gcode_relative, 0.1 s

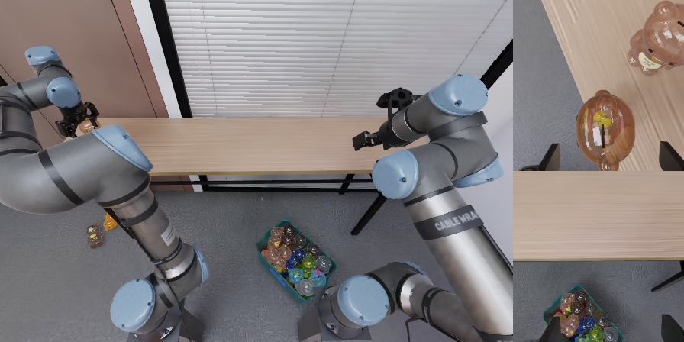R 371 -371 1072, 48 1 -88, 1 -100 0, 88. L 581 641 951, 6 15 -99, 93 -37 -1, 88. Camera -127 -4 1559, 64 -3 -77, -2 -100 2

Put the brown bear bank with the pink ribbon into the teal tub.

T2 G91 G1 X-0.5 Y0.2 Z-2.0
